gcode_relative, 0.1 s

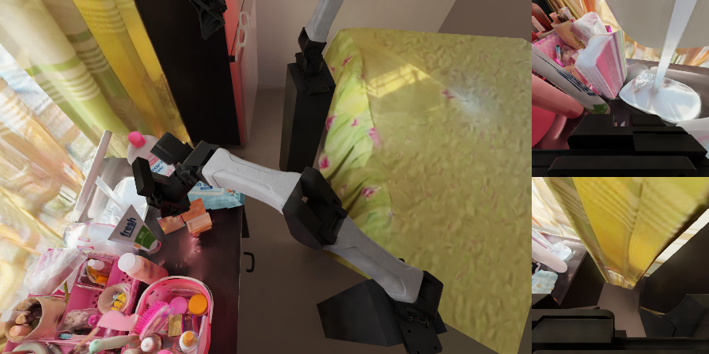R 335 -381 229, 73 1 -69, 1 -100 0, 74. L 518 68 26, 76 28 -59, 21 -96 -18, 2. Camera 323 366 714, -10 -46 -88, -98 21 0

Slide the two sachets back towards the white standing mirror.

T2 G91 G1 X-2.8 Y8.6 Z1.4 A-0.3 B-0.4 C-1.0 S0.0
